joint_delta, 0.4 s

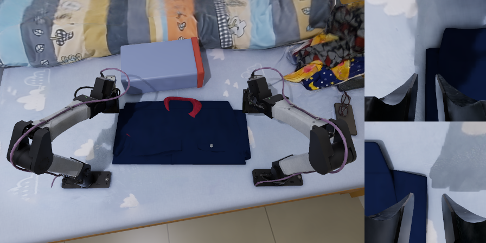R joints 22 79 44 -20 13 18, 304 -310 75, 60 -1 -80, -1 -100 0, 36. L joints -22 82 47 -21 -13 -17, 315 302 74, 60 0 -80, -1 -100 -1, 22. Camera -209 -21 983, 44 1 -90, -1 -100 -2

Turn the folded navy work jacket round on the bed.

R502526472554501502499 L501524469556501501499
